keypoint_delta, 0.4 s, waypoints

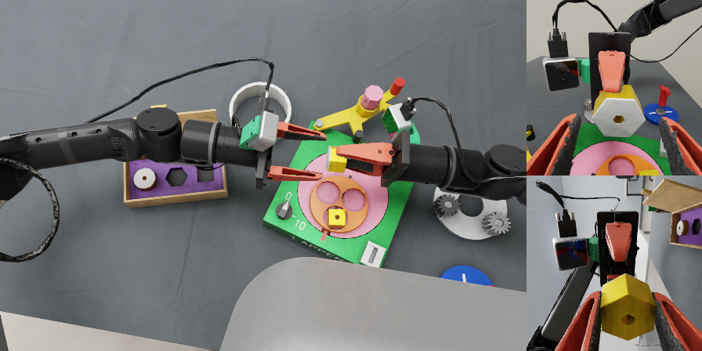R 120 578 217, -99 0 12, 0 100 0, 35. L 77 577 220, 99 1 -14, -14 -1 -99, 53. Camera 787, 0 95 32, 100 0 0

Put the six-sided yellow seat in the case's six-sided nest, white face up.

R500500500500514500500486500 L518501499504498526496498470
